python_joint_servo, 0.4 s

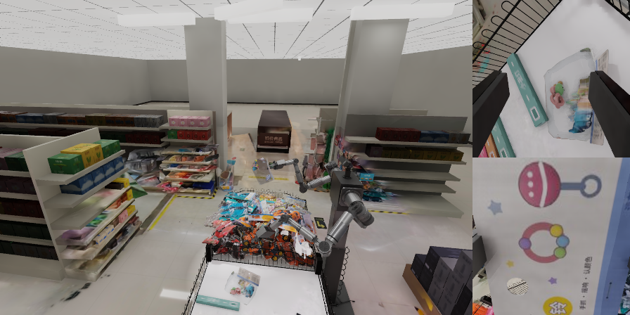R joints 148 -86 -70 -100 30 86 19, 664 -329 667, 93 33 -15, 15 -72 -68, 70. L joints -135 -58 136 -90 -21 70 3, 744 478 383, 70 6 -72, -49 -69 -53, 44. Camera 668 1935 1596, 14 -93 -34, -99 -15 0
right.servo_j([2.582, -1.501, -1.223, -1.745, 0.521, 1.508, 0.331])
right.gripper.move(0.070)
left.servo_j([-2.349, -1.004, 2.380, -1.573, -0.364, 1.222, 0.060])
left.gripper.move(0.044)

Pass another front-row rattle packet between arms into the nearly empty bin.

right.gripper.move(0.055)
left.servo_j([-2.461, -1.083, 2.299, -1.574, -0.414, 1.163, -0.087])
left.gripper.move(0.045)
